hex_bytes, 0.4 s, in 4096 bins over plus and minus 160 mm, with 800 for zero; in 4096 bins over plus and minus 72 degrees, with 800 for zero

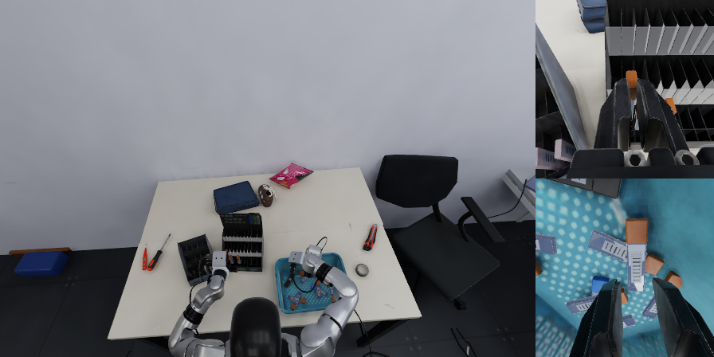R 140 1030 391, 1 100 -2, 32 2 95, 27. L -205 957 444, 3 36 93, 100 0 -3, 5. Camera 1077, -3 75 66, 100 3 0

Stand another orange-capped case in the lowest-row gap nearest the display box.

7FF8098DE800800800A997587FC837800800800FFF
